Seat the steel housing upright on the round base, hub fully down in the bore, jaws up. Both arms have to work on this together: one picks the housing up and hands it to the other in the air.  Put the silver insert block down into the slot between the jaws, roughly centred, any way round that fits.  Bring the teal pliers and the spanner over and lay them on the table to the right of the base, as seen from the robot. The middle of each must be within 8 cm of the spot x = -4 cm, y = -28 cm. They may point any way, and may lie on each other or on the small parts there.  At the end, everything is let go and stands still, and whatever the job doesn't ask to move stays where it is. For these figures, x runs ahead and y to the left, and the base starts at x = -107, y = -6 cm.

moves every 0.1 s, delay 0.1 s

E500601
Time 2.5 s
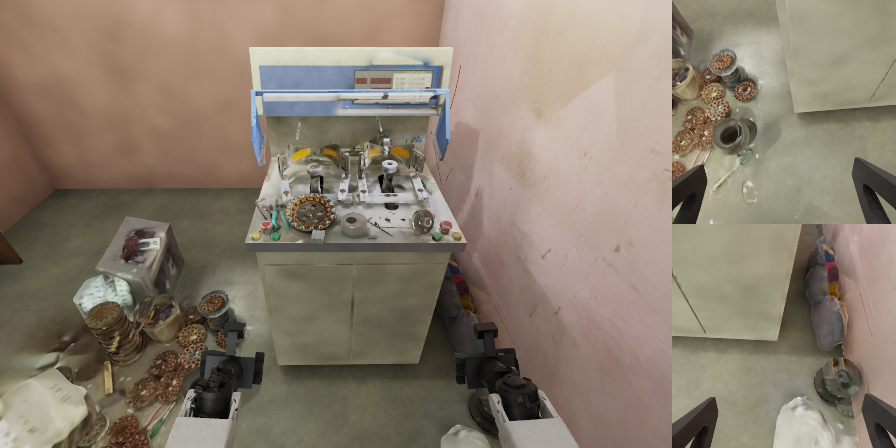C538 R586687361506562579599488502089e580656210 L442688361492563577599512500089e452656211 E500542

L500498502 E500601
L500498502 E500556
L499498502 E500510
L500499501
hold
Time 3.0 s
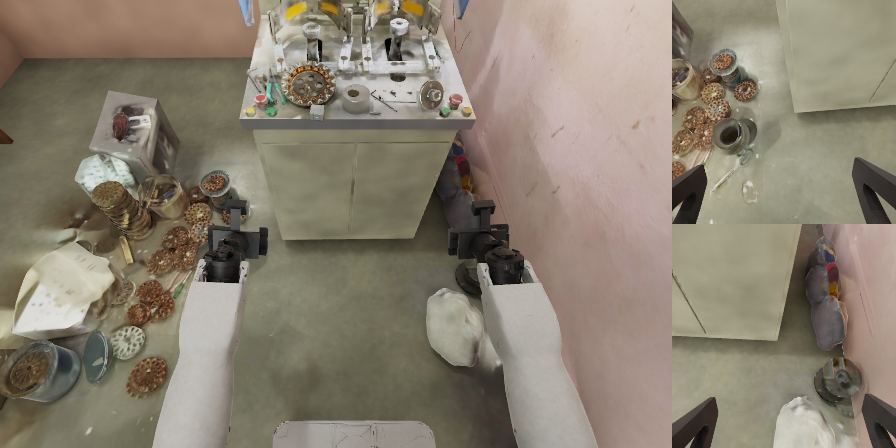C558 R586682359506562579599488502089e581650206 L442683358492563577599512501089e453651207 E500558

R502490490501498501500 L506495497498501496500
R504481480503497502500 L512491494497501492500
R508473472504496502500 L521481489496501487500
R510475467504495502500 L526476484494501485500
R507475467504495502500 L531471480493501486500
R507473467504495502500 L529467479494500489500
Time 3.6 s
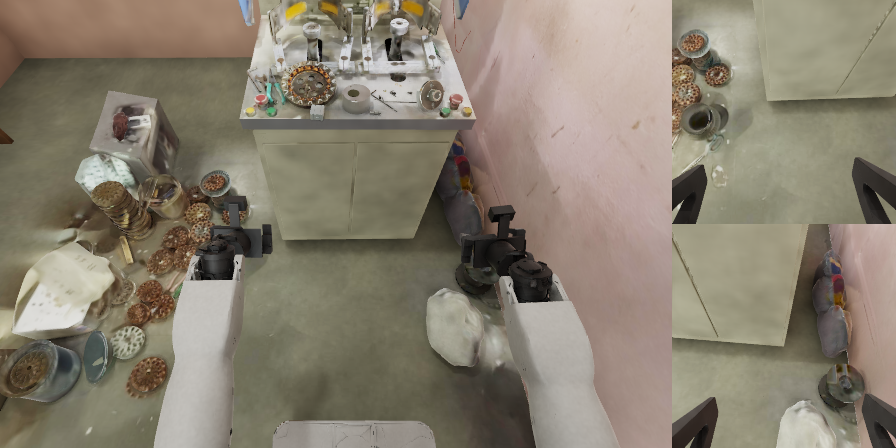C558 R589670347498556582599491509089e587649195 L452674352507570571600490500089e451650207 E500558

R506472468504495503500 L522466478494501494500
R507472468504495502500 L514464474493500497500e397476505
R507472468504495502500 L518458469492500498500e406474509
R505473468504494502500 L527452465491501499500e418474512
R506473468504495502500 L528449464491501501500e432476516
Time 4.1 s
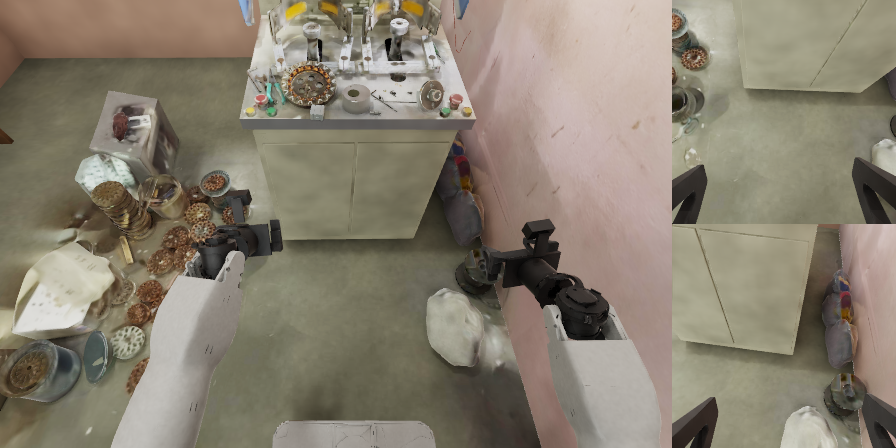C558 R592655332488550586598496517089e594643179 L459663345511574567599484502089e432646206 E500558

R506473468504495502500 L524447465492500503500e446479519
R505472468504495503500e514472465 L522448467493500504500e473479509
R504472468504494503500 L519452471498502503500e492477496
R503482479501496501500 L511468486500501502500
R502491491 L505488495497499502500
